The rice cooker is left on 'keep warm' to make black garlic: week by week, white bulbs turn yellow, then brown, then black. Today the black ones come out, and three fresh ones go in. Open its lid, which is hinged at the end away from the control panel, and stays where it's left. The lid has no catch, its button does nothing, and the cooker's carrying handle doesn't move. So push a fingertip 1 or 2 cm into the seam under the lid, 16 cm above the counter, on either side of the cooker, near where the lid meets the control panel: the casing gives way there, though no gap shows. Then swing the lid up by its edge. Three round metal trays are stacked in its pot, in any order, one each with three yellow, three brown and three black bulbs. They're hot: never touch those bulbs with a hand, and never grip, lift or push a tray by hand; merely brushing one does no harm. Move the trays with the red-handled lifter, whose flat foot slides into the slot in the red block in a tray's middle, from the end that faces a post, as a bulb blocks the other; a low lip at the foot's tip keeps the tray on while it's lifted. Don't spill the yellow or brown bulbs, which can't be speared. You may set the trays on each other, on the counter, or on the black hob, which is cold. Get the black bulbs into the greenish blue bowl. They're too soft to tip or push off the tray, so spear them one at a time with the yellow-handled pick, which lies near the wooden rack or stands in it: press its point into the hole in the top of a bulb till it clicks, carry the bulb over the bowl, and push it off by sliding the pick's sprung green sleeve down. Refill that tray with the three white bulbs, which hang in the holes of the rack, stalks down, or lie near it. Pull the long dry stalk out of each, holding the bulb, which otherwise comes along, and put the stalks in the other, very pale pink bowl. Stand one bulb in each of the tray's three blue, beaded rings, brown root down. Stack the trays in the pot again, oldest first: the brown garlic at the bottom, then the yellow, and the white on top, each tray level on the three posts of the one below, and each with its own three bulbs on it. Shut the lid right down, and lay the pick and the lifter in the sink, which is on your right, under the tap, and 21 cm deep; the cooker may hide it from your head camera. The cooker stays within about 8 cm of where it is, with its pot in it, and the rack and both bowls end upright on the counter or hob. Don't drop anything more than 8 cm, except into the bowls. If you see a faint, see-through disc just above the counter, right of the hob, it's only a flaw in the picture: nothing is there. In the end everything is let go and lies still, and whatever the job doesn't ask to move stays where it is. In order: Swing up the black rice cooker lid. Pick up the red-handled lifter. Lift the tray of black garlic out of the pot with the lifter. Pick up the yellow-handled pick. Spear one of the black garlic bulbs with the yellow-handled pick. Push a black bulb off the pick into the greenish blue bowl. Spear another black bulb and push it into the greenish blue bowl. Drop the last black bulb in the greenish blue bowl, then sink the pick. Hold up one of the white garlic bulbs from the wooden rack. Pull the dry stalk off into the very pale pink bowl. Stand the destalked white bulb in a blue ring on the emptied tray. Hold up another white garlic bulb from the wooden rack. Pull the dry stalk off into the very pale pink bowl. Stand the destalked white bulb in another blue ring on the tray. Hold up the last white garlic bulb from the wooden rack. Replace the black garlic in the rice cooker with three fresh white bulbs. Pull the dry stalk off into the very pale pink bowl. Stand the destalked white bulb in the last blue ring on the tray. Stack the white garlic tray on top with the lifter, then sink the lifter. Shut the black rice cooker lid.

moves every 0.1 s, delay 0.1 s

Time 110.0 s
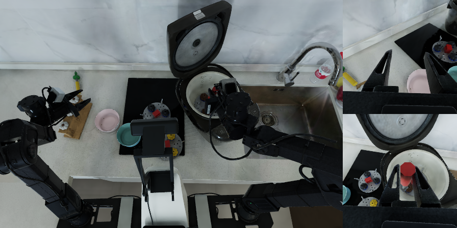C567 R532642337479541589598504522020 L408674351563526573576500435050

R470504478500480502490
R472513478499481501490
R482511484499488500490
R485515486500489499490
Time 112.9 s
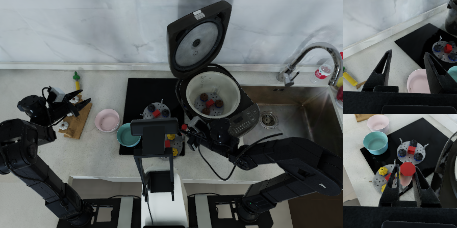C567 R507674314429547552560500580020 L408674351563526573576500435050

hold
R492503496500499500490
R486506492
R483508489
R488505492
R495506496
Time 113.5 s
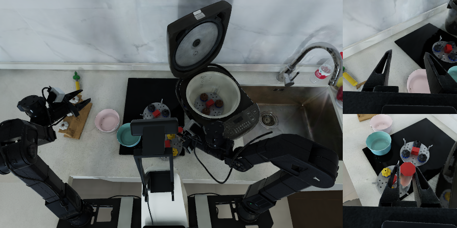C567 R502676311428547552558500581020 L408674351563526573576500435050

R499508499
R501510500
R501510500
R501509501
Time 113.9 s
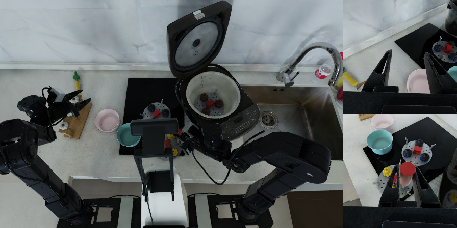C567 R501679311428546552558500581020 L408674351563526573576500435050

R501509501
R501509501
R501506500
R501502500
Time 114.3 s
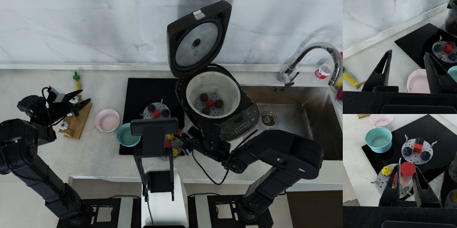C567 R502682311428547552559500581020 L408674351563526573576500435050

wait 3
R498501500
R495502500
R493504499
R493506498
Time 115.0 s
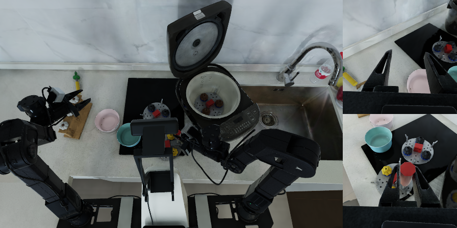C567 R501683311428547552559500581020 L408674351563526573576500435050

R494504498
R494504498
R493504498
R495503498
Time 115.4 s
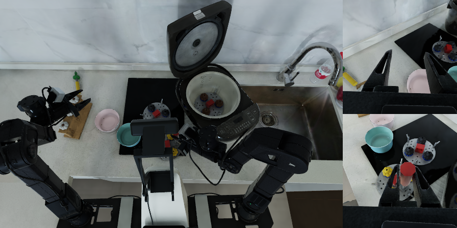C567 R499684311428546552558500581020 L408674351563526573576500435050

R497501498
R498501498
R499502498
R499502498
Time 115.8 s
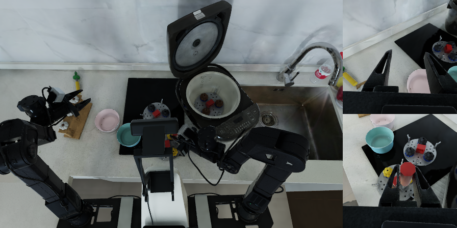C567 R498684311428546552558500581020 L408674351563526573576500435050

R499502498
R499501499
hold
hold
